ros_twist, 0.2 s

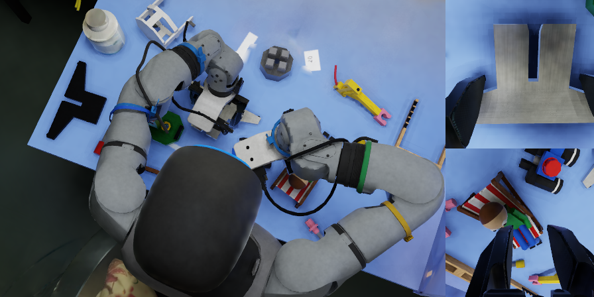R 200 -68 137, 1 0 -100, 78 63 1, 29. L 255 91 15, -25 4 -97, 14 99 1, 79. Camera -14 -32 1008, 20 8 -98, 36 -93 0

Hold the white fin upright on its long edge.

right_twist: {linear: {x: 0.000, y: 0.000, z: 0.000}, angular: {x: 0.00, y: 0.00, z: 0.00}}
right_gripper: {position: 0.030}
left_twist: {linear: {x: -0.002, y: 0.001, z: -0.001}, angular: {x: 0.01, y: 0.00, z: -0.01}}
left_gripper: {position: 0.080}
